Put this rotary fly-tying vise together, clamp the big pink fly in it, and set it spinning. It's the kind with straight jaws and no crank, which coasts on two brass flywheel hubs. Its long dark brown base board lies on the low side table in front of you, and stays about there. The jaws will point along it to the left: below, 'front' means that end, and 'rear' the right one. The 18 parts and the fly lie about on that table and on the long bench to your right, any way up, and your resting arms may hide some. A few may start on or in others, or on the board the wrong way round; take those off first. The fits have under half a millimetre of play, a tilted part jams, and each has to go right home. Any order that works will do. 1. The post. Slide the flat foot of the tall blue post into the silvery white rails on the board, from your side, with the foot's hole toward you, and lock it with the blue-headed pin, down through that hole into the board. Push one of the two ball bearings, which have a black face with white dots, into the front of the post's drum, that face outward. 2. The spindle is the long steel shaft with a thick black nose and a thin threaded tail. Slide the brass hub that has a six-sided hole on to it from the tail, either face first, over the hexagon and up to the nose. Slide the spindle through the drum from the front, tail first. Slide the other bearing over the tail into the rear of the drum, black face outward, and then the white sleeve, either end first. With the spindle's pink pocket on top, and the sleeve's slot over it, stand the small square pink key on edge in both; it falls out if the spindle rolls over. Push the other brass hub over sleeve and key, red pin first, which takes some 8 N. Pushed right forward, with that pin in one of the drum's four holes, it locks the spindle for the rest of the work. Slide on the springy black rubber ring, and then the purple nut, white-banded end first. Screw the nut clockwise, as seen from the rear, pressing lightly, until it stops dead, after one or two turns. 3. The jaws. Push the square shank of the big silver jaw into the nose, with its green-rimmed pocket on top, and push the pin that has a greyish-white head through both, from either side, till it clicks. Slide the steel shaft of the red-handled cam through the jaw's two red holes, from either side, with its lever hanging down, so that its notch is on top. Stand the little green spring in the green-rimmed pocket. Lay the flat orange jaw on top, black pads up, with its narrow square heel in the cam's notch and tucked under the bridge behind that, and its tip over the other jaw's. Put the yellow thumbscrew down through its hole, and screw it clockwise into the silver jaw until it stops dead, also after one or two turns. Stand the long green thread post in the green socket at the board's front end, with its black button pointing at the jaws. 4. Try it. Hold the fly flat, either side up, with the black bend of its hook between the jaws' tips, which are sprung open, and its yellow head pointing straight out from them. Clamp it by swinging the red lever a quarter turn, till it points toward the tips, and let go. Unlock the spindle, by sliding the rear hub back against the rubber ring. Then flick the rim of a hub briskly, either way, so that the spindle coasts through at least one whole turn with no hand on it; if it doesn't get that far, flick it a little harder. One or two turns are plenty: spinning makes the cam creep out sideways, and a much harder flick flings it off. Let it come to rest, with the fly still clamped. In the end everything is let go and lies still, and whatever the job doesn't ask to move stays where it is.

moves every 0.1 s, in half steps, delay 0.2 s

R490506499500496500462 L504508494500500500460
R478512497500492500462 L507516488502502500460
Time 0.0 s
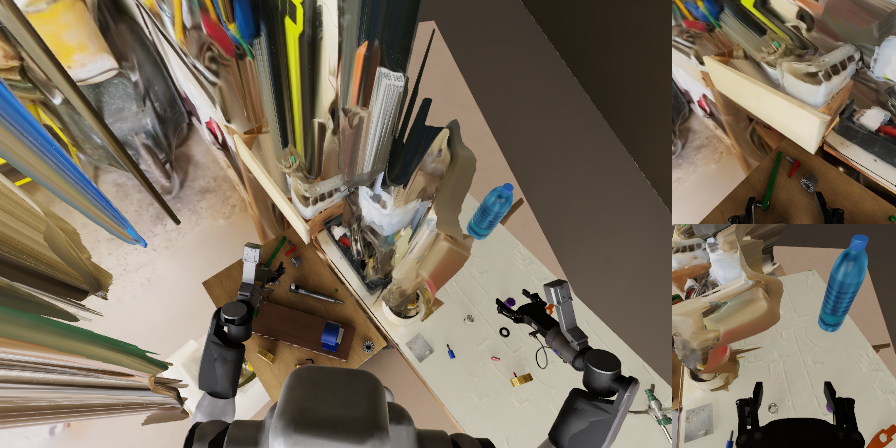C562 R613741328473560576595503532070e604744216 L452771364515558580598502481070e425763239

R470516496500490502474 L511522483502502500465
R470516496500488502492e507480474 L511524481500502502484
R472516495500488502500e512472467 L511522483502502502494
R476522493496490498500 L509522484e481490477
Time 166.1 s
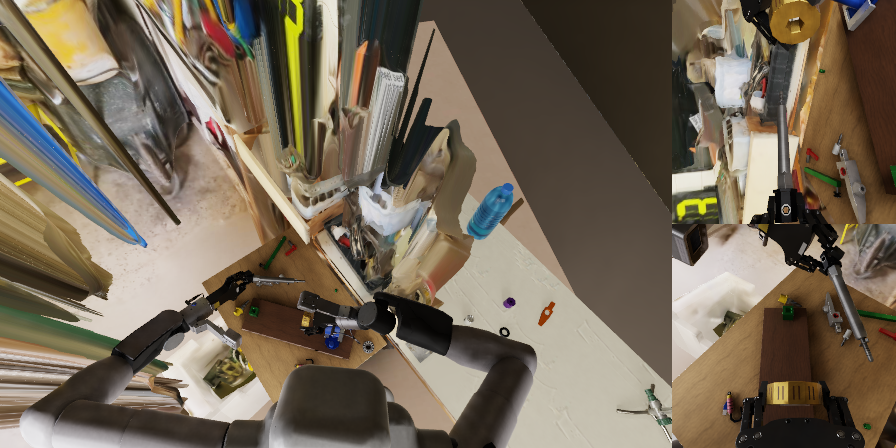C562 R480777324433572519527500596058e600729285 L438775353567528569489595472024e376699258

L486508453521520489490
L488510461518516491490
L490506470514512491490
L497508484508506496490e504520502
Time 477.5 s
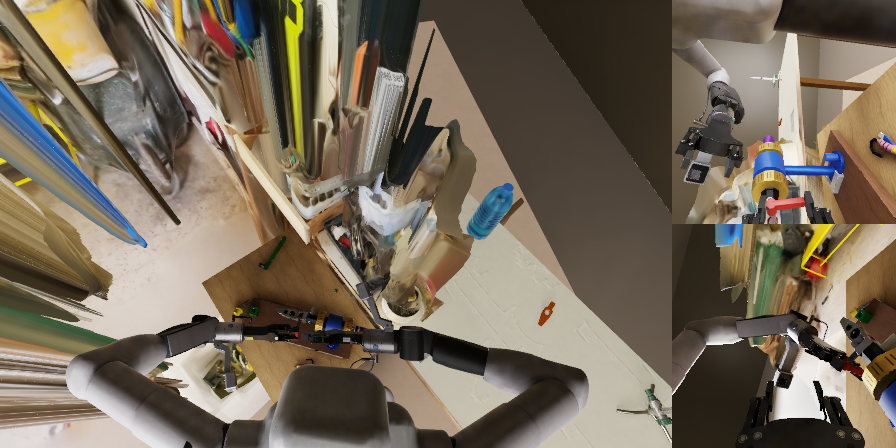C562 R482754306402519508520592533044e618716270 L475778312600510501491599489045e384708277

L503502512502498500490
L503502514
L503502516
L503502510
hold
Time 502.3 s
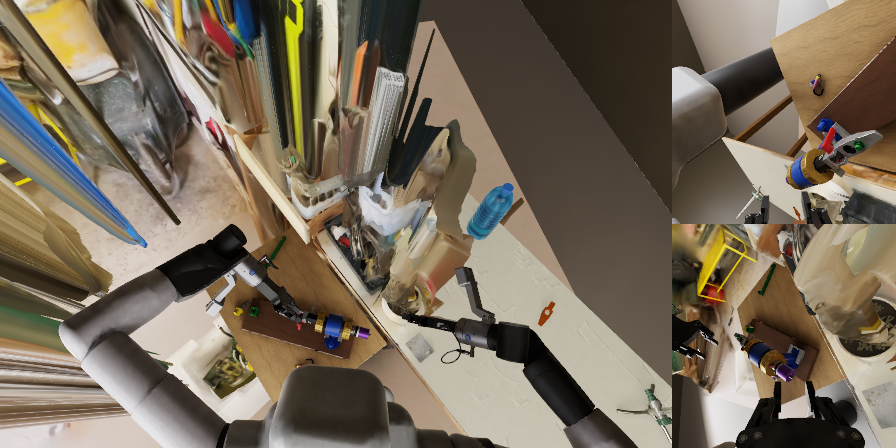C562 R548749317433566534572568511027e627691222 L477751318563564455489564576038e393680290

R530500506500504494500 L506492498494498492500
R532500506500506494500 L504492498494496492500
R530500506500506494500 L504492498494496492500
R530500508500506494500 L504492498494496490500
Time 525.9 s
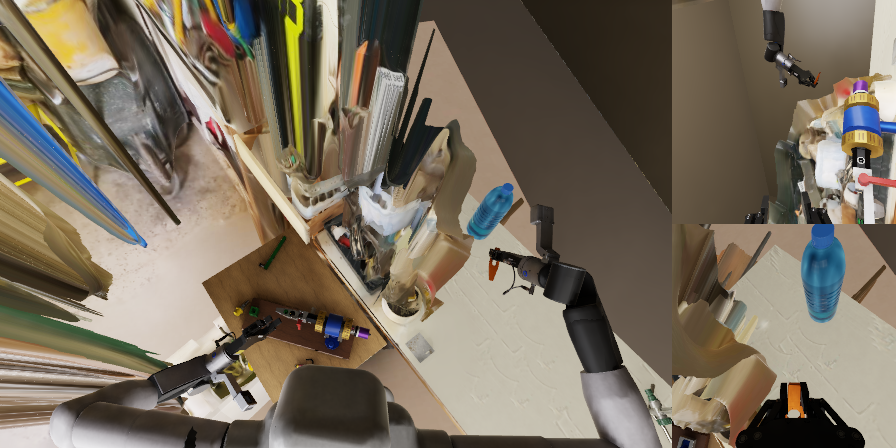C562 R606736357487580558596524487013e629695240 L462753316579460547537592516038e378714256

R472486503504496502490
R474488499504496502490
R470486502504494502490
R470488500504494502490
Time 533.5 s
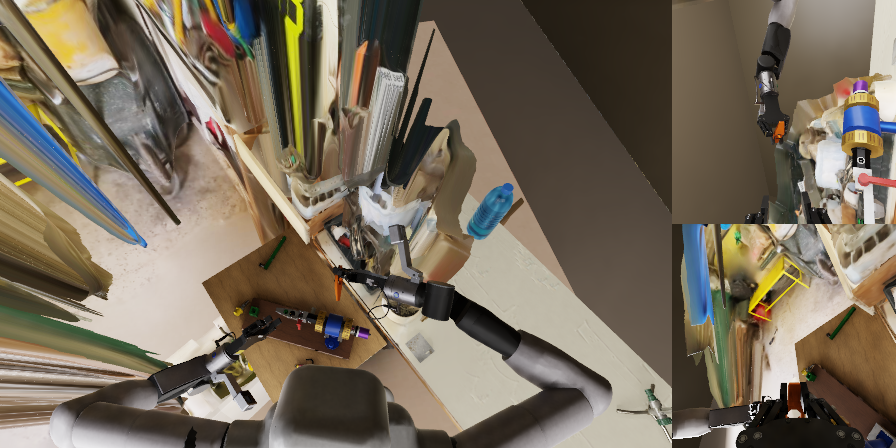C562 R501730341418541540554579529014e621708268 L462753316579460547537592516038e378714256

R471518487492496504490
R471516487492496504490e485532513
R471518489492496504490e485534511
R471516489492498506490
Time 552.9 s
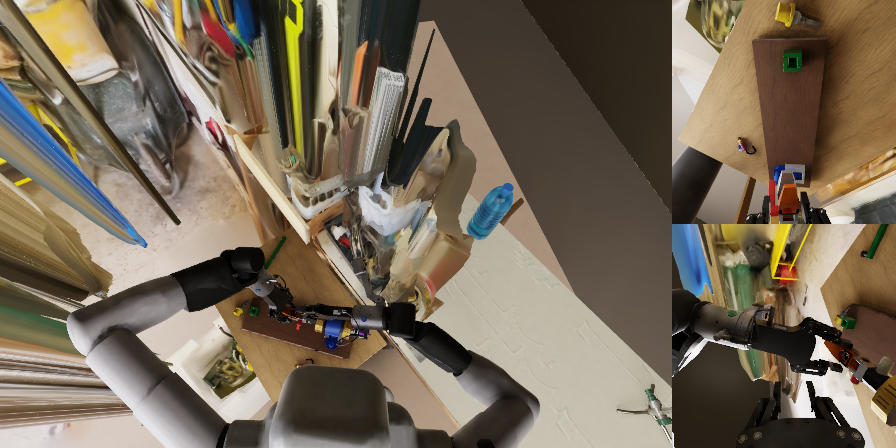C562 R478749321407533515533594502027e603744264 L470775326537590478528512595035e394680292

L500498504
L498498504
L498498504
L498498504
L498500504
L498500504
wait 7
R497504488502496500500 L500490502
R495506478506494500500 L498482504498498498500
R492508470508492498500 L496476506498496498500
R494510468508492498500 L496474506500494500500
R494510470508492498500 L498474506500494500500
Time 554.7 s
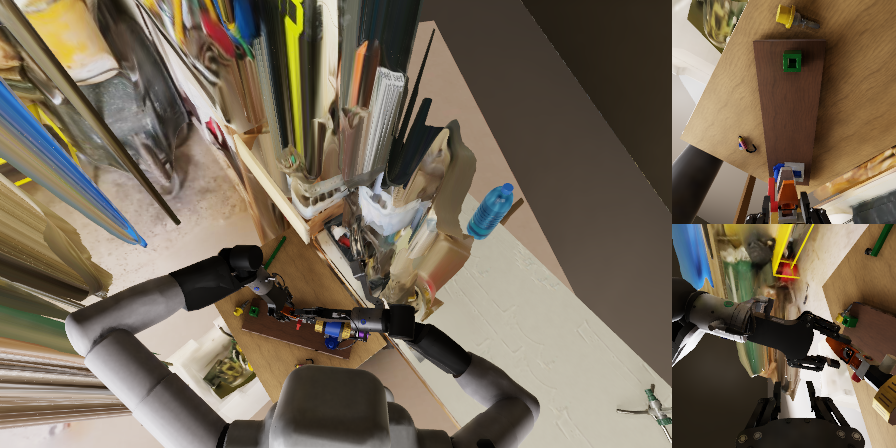C562 R477750318406533514534594506027e603744263 L469773326538590478527512596035e394679292

R494512470508494498500 L500474502
R495508480504496500500e497508488 L500482500498498498500
R491510480504496498500 L500490502496494498500
R487514485506496496500 L500494504496492498500
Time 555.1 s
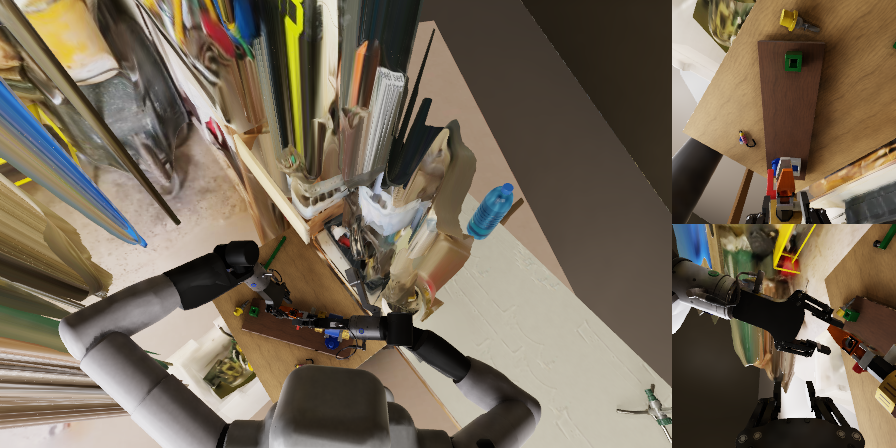C562 R476751313406533511534593513027e604745261 L468769327538590479524513596035e393678290

R483514479506494498500 L500494506496490498500
R483516477506492498500 L500494504494490496500
R483516477506492496500 L498496504494490496500
R483516479508494496500 L498496504494490498500
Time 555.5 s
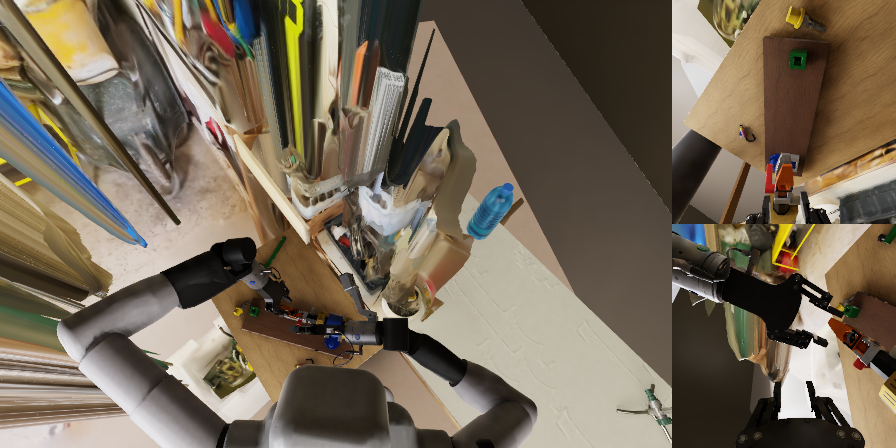C562 R473754309407535510536591519027e602746261 L468767328541589478519515597035e392678290

R483516481508494496500 L500496504494490498500
R487508485 L500496502496494498500
R489512487504496498500 L500498502496492498495
R487518487508496496500 L502498502494490498495
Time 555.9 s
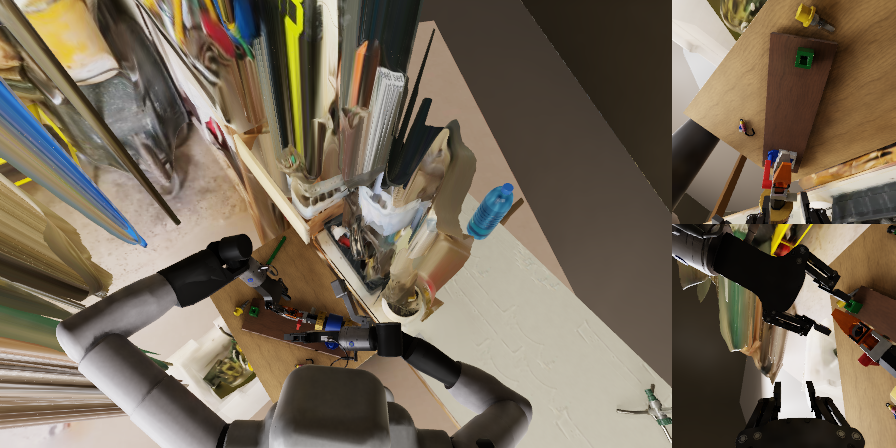C562 R470757305407537507538589525027e600748261 L468766329544587478513518597035e392679289

R485520481508494496500 L500500504494488498500
R485520479508494498500 L500500504494488496500
R485522481508494496500 L500498504494490496500
R487524481506494496500 L500498506494490498500
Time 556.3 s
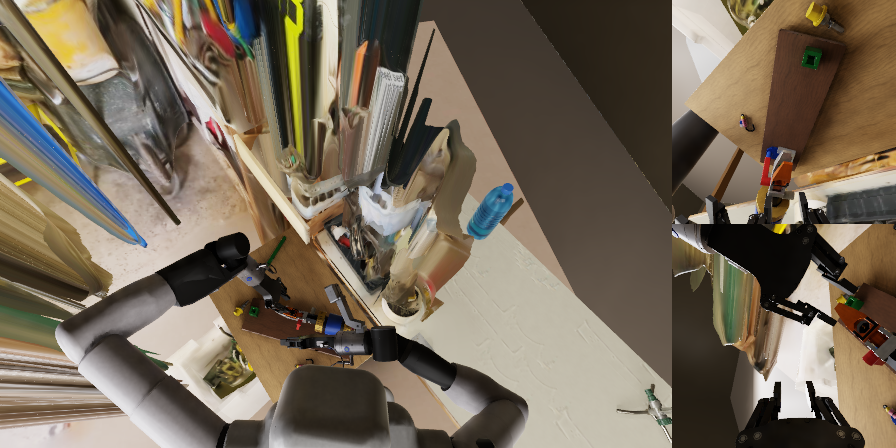C562 R468760303408539507539586531027e599749261 L468766329547586478507522597031e391680289

R489518485506496496500 L500498504496490498500
R491520486506496496500 L500500502496490498500
R489524485508496496500 L502500502494488496500
R489526485510494496500 L502498504492488496500
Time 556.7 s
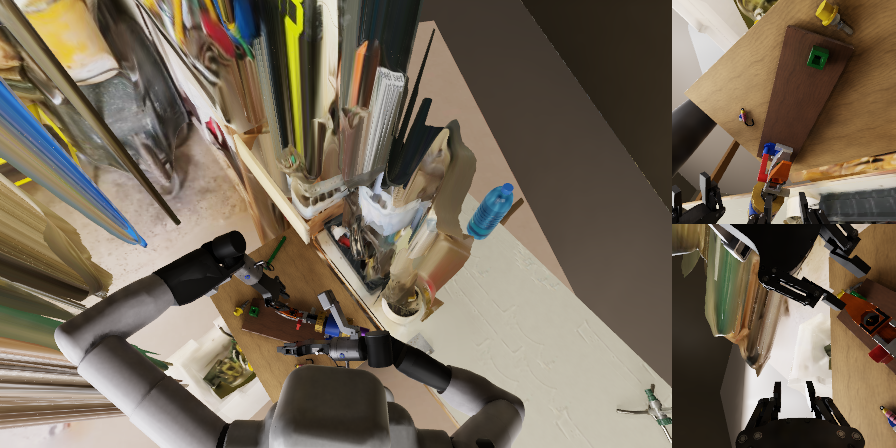C562 R465764300409542506541583537027e597750261 L468766331549584478500525597031e391680288

R489526485510494496500 L500500506492488496500
R491526486510496496500 L500500506494488496500
R491524484508496496500 L500500504494490496500
R493528486508496496500 L500498504494488496500
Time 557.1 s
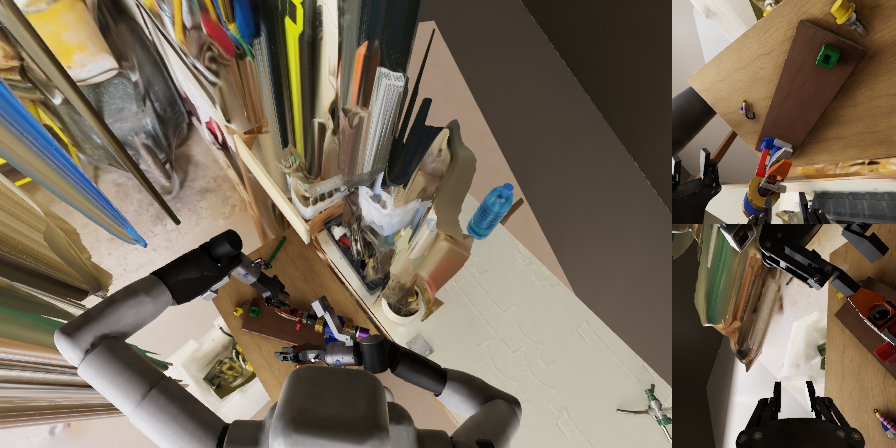C562 R463769297411545507542578545027e596751261 L468765331553582478493530595031e390682288

R494530490512496495500 L500498504492488496500
R496530490512496495500e504496506 L500498504492488496500
R495528488510496496500e504494506 L502498504492486496500
R498530492512496495500 L502500504492486496500
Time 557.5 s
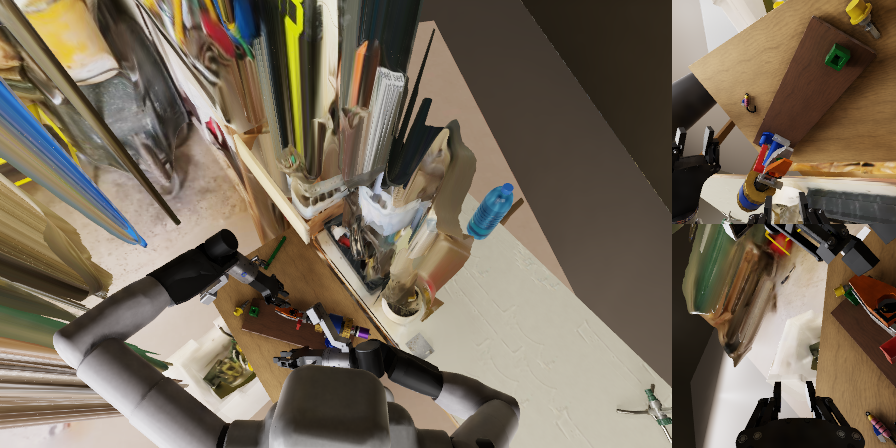C562 R462775295412547508544573552027e595751261 L468765332557579479486535593031e390683287

R500522496508498498500 L500500504494492498500
R502524498510498497500 L500500504494490496500
R504528500514498495500 L502498504492488494500
R504534496514498495500 L500500504490486495500
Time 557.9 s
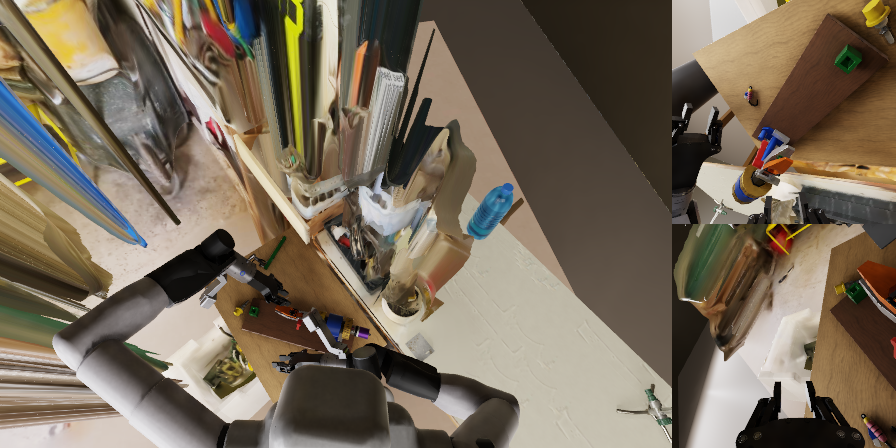C562 R461779294413548510544568559027e596751262 L468765333561577480480539590031e389684287

R502534496514498497500 L500500506490486497500
R504530496510498496500 L500500504492488496500
R506528500512498497500 L502498504492488494500
R506528504516500499500 L500498506488484495500
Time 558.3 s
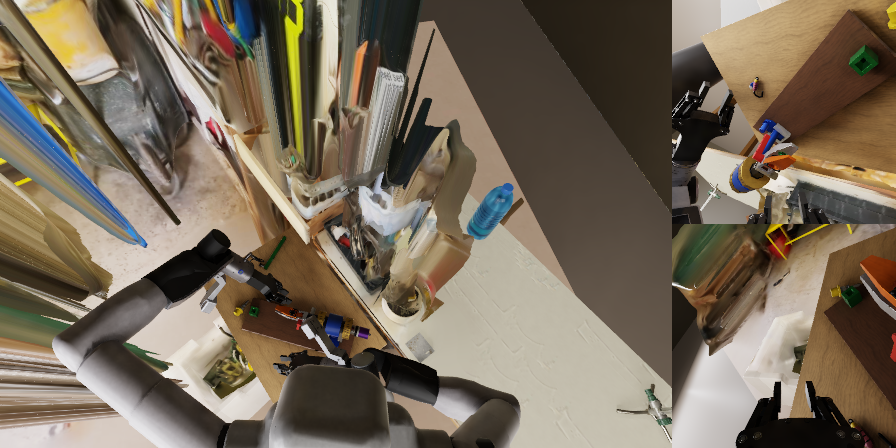C562 R461784294414549514544560566027e596751261 L468765334565574481473546585031e388685286

R510536503516500497500 L500500506488482495500
R508534502514498497500 L500500506490484495500
R510530507518500501500 L500500506488484493500
R511528513522502503500 L500500508486482493500
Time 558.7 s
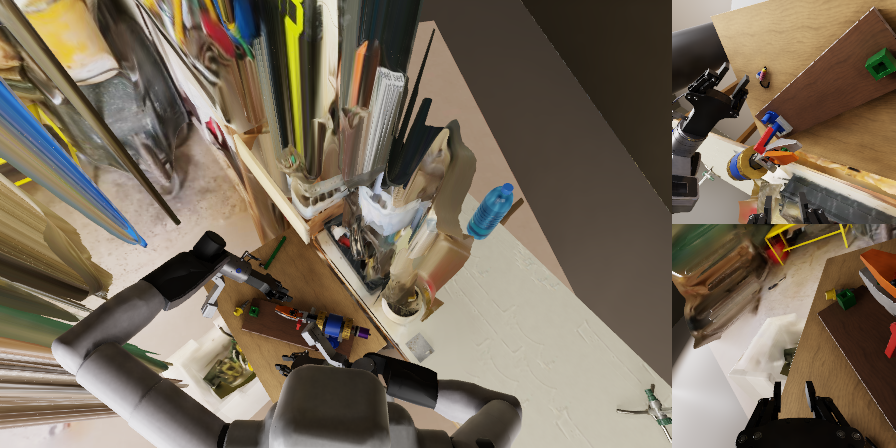C562 R462789295414547519544552573027e597751260 L469764335570569483466553578031e388686285

R513532511520504503500 L498500506484480493500
R508522506510502501500 L498500504490488495500
R510516509510504503500 L498500504490488495500
R511510521518508509500 L502498506484482491500
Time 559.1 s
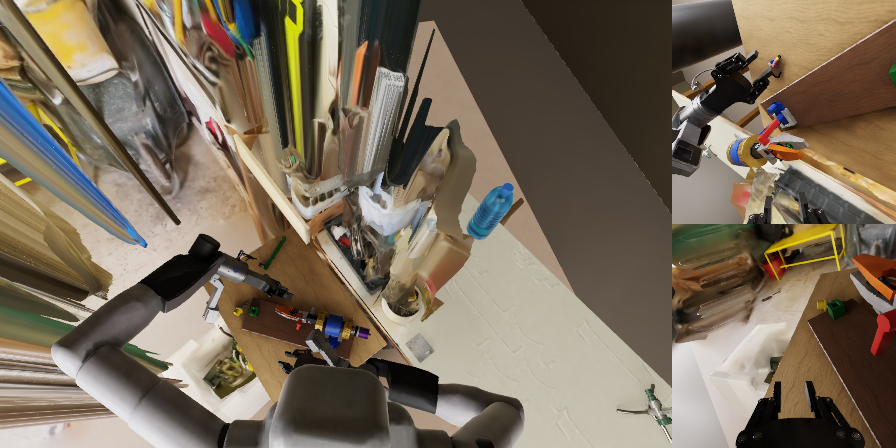C562 R464794298413542527544541579027e598751258 L469764337575564485461562568031e387688284

R513516517516508509500 L498500506484482493500
R515512515513508511500 L496502506484482493500
R515504521513512513500e502502492 L498500508484480491500
R515506521511512511500 L498502506484482491500
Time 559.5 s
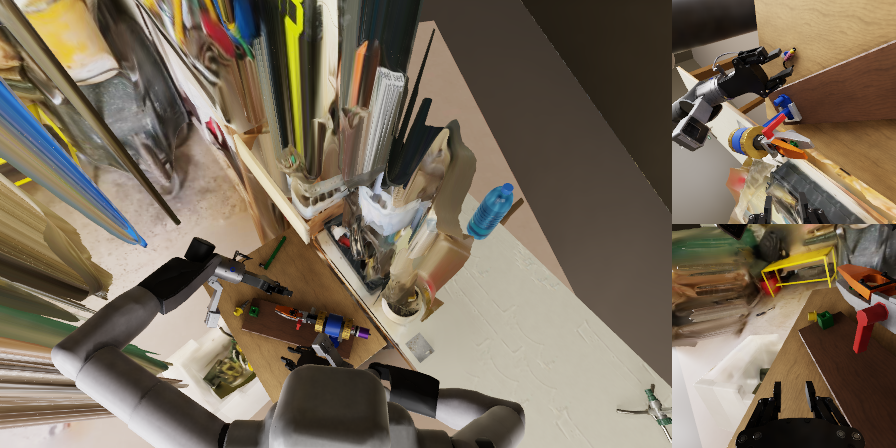C562 R465794302412532536546535582027e598751256 L469763338580558488457571556031e386690283

R513502519511512513500 L496502504484482491500
R513496523511514515500 L496502506482480491500
R513500521509514516500 L496502504484482491500
R509502514504508508500 L494504506479480489500
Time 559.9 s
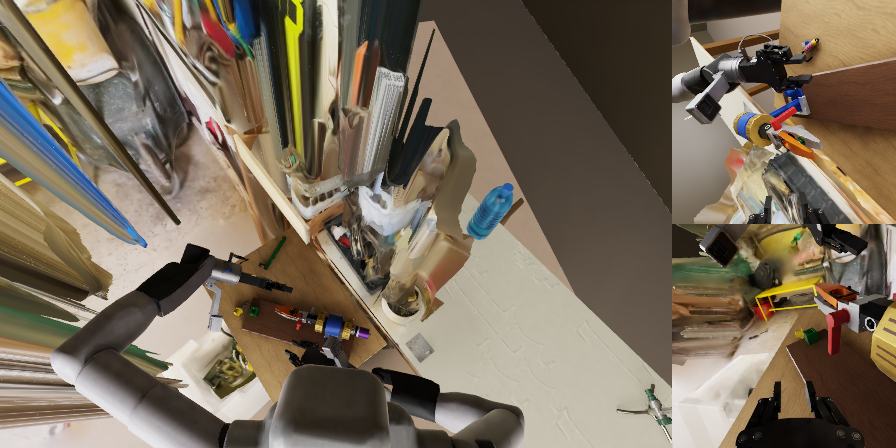C562 R468793307413518546549533581027e597752254 L469763340586551493456579541031e385692282

R502506502 L492504506475476487500
L490508506473474487500
L488508505471474487500
L486510503471476485500
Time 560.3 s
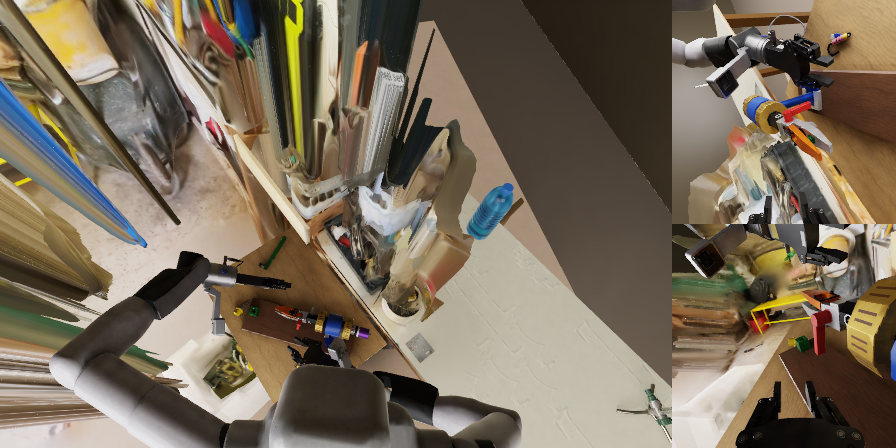C562 R469793309415513550552533579027e596754253 L468763342590543500458588522031e384694280

L486510503473476485500
L484514503471476485500
L484512501471478485500
L484516501471478485500
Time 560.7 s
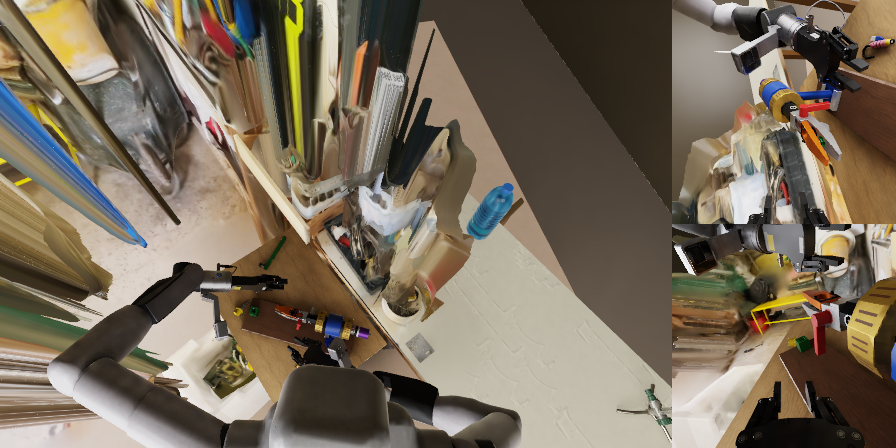C562 R469793309415513550552533579027e596754253 L465763343594533510467594497031e383696278

L482516501471478485500
L480518499469478486500
L480516499469478486500
L480518497469478486500
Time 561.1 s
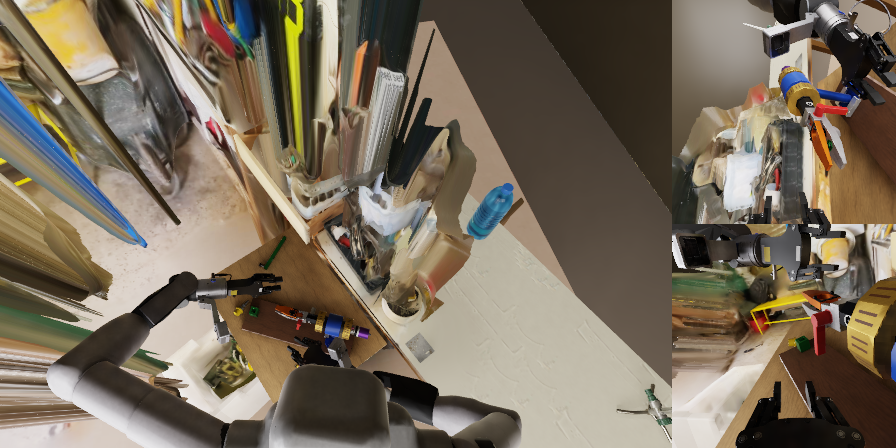C562 R469793309415513551552533579027e596754253 L462765345595525519480594473031e382697276

L480520495469480486500
L480520491469480484500e493516480
L480520493471480483500e493518478
L478520491471480483500
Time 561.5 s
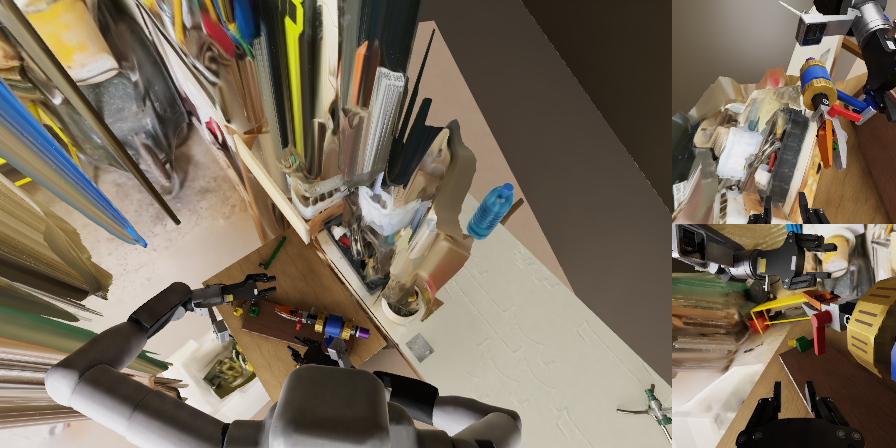C562 R469793309415513551552533579027e596754253 L458768345593520530497587452031e381699274

L482522491471482483500
L488516491482490491500
L487516489482490491500
L484514493477486485500
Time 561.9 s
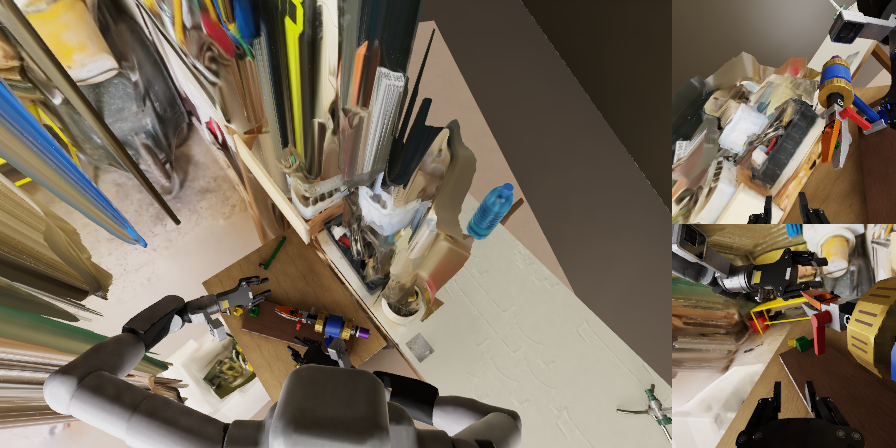C562 R469793309415513551552533579027e596754253 L453771345590517539513576437031e380701271

L487518489481490489500
L487520489482490491500e495512484
L484518491477486487500e495514480
L484514491481488487500
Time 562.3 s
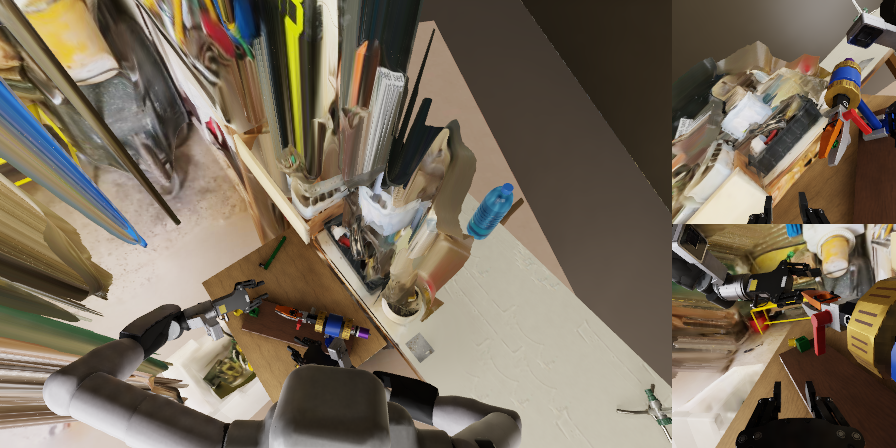C562 R469793309415513551552533579027e596754253 L450774344588515545525566429031e380702270

L487518489481490487500
L485520489479486487500
L487522487479488489500
L487520487481490489500
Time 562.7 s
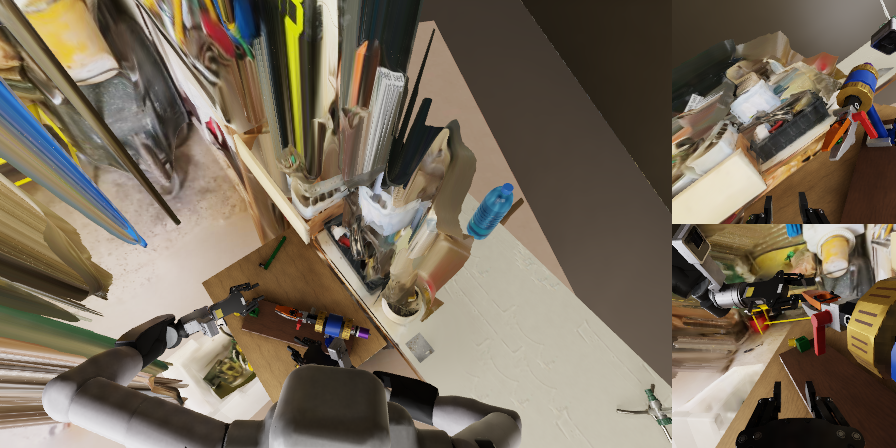C562 R469793309415513551552533579027e596754253 L446777343585514551538553424031e379703268

L485520487481488487500e497512484
L485522485479488487500e497514482
L481522487481488487500
L483520487481488487500
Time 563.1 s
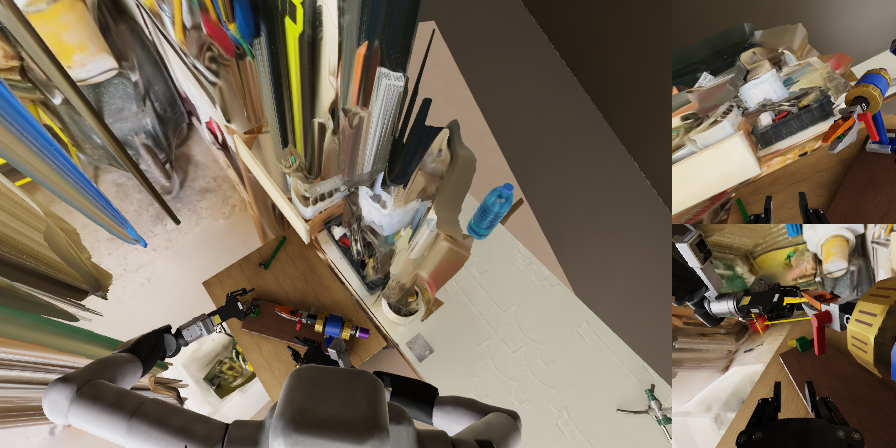C562 R469793309415513551552533579027e596754253 L443781341581515557548538421031e379704267

L483524485481488487500
L493516486488494491500
L493516486490494493500
L488516491488490491500e497510486
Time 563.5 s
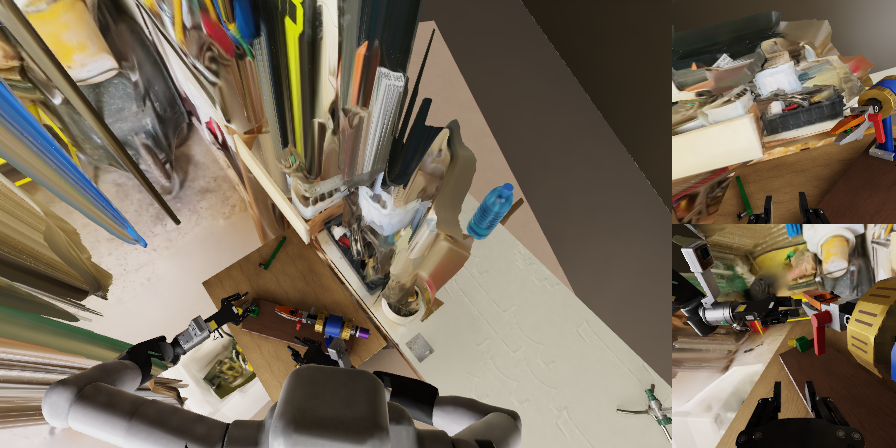C562 R469793309415513551552533579027e596754253 L438785339577515562558524422031e378705265

L487522485483488489500e497512484
L485518489488490491500
L489518487488492491500
L485518489488490491500
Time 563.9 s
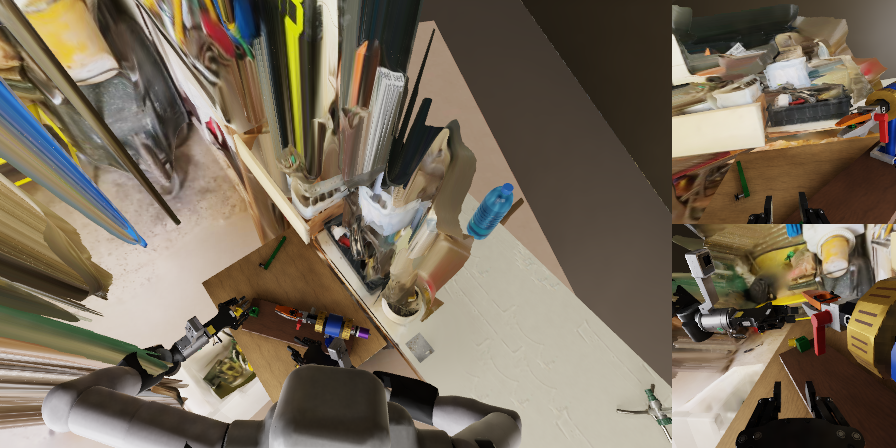C562 R469793309415513551552533579027e596754253 L436788338573516566565513425031e378707264

L485522485488490491500
L487522485487490489500
L493516488492494492500
L493516488492494494500e497510486
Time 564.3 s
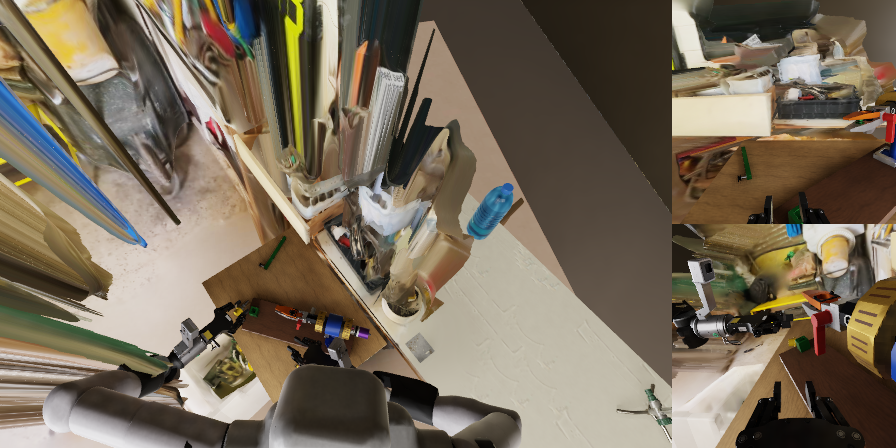C562 R469793309415513551552533579027e596754253 L432792336569517571571503430031e378708263

L487518489492490492500e497510482
L479520485490488493500
L481520485490490493500
L483518489492490492500
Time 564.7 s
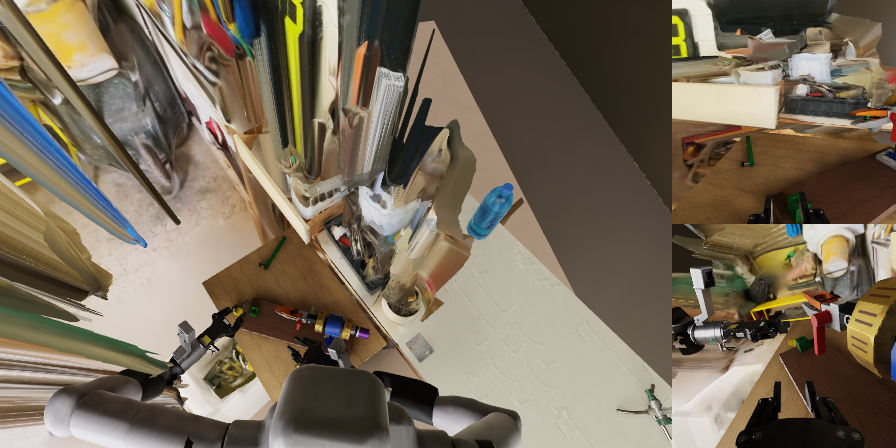C562 R469793309415513551552533579027e596754253 L429795334565518573575495434031e378710261

L485518489492490494500
L491518486492492494500
L491514488494494494500
L493514488494494494500e499508486
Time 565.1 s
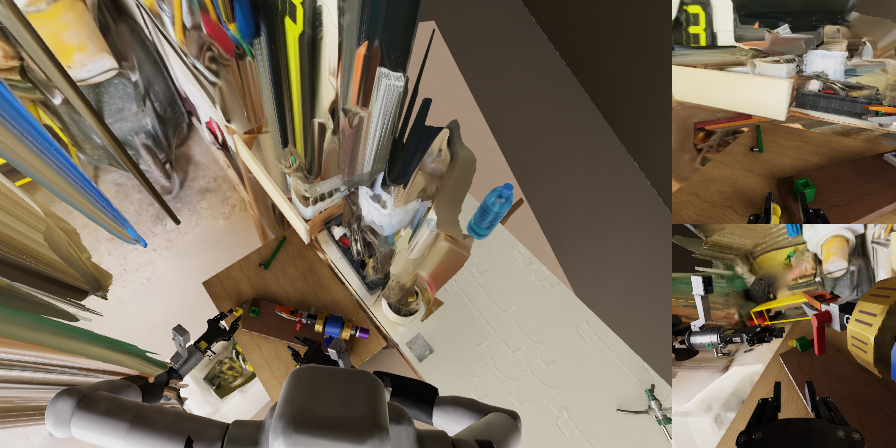C562 R469793309415513551552533579027e596754253 L425799332560520577580488441031e378711260

L494514490494494496500e499508484
L490510493496494496500
L492508492496496496500
L494508494496496496500
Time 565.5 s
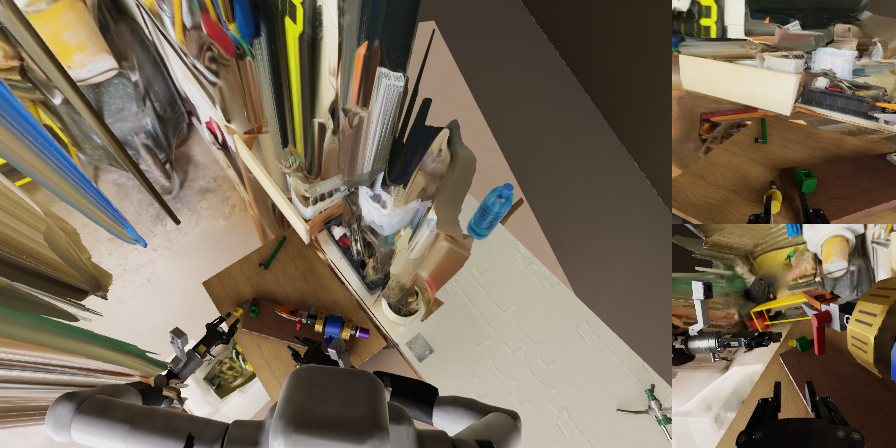C562 R469793309415513551552533579027e596754253 L423801330558521579582483445031e378712259

L496508496496496496500
L496508496
L500506500498496498500
L502508504e499508490
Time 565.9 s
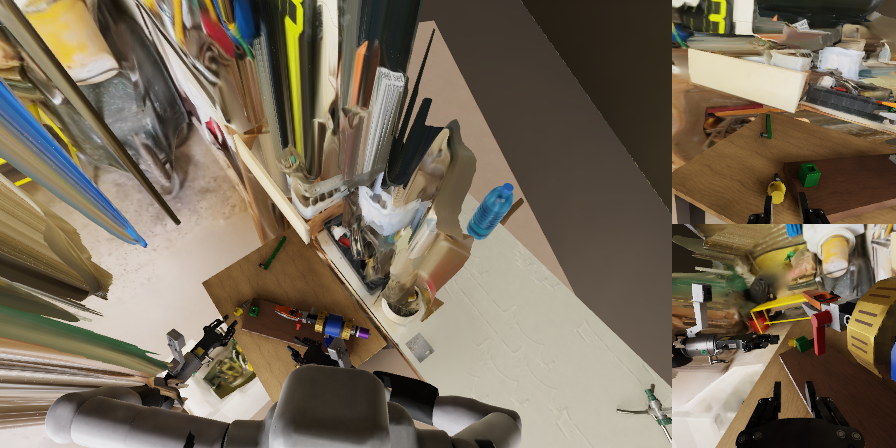C562 R469793309415513551552533579027e596754253 L421803329556522580583480448031e378712258

L506508504498498496500e501510488
L502508504496496496500
L500508504
L502506504498496496500
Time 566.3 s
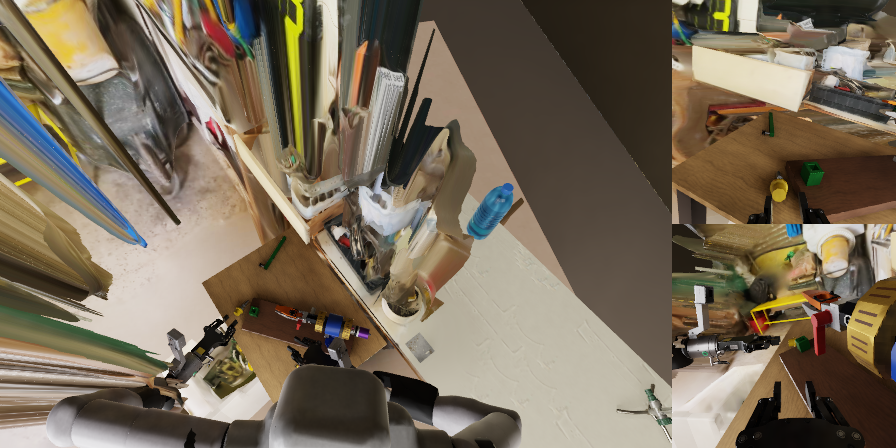C562 R469793309415513551552533579027e596754253 L421804329554523581584478450031e378713257

L504508504
L504510504498498498500
L502510506498496498500
L502508506
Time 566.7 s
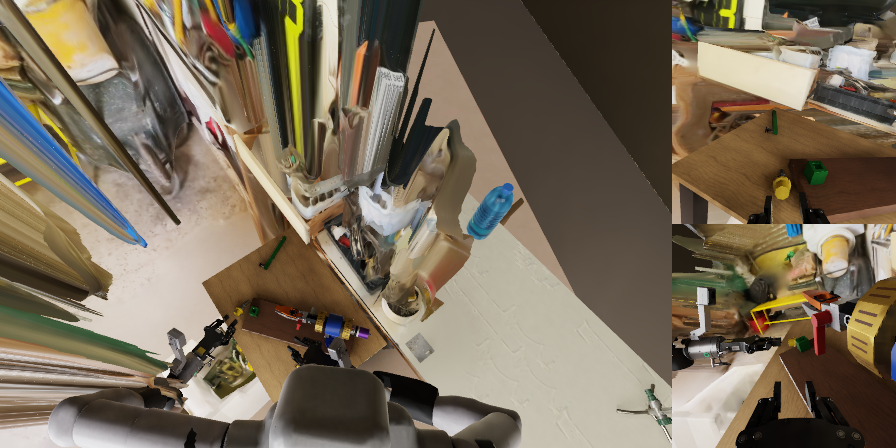C562 R469793309415513551552533579027e596754253 L421806330553524581584476452031e379714257

L504504502
Le499504490
Le499502490
hold
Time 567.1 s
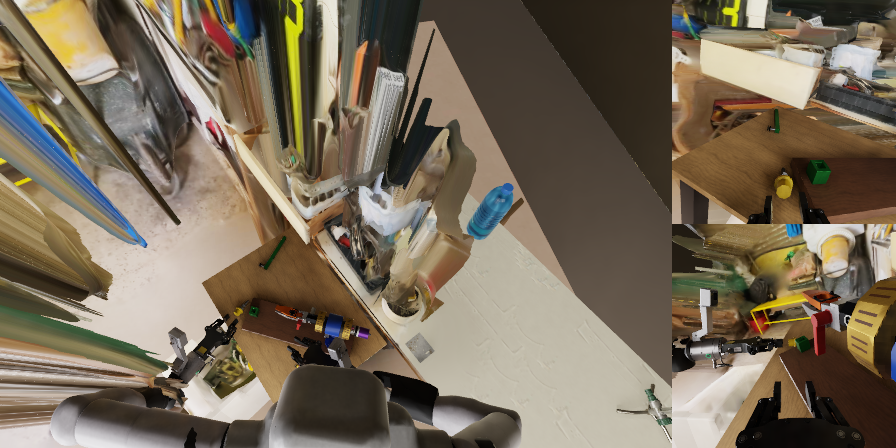C562 R469793309415513551552533579027e596754253 L421807331552524582585475453031e379715257

hold
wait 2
L505500514498500498500
L509498524
L509494526
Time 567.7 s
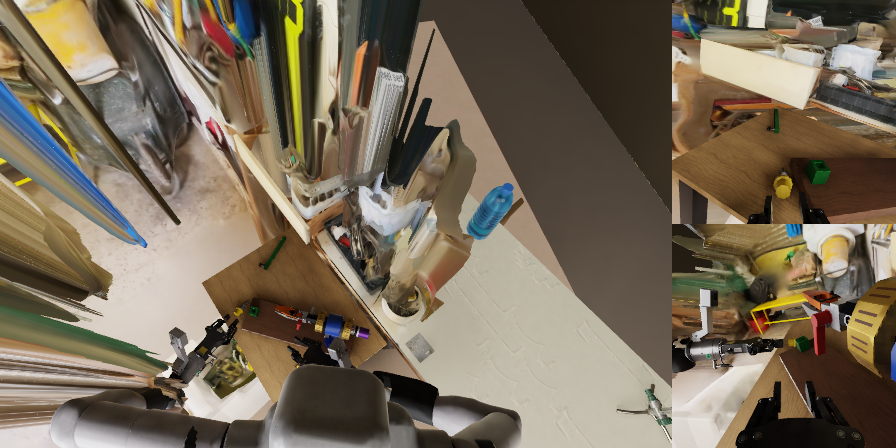C562 R469793309415513551552533579027e596754253 L421807331552524582585475454031e379716256

L513498519502502500500
L513502515
L511502515
L511502515
